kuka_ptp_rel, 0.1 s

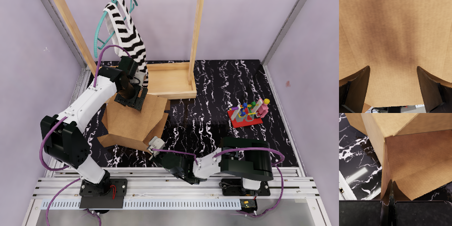R joints 80 106 35 54 29 6, 147 112 75, 61 75 -25, 78 -63 2, 3. L joints -21 95 87 -64 0 0, 317 187 169, 30 -11 -95, -35 -94 0, 77. Camera -118 7 853, 51 2 -86, 0 -100 -2

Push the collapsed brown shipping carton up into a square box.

R: GRIP(0.0)
L: PTP_REL {A1 0.03, A2 -0.07, A3 -0.13, A4 0.07, A5 0.01, A6 0.03}
L: GRIP(78.0)
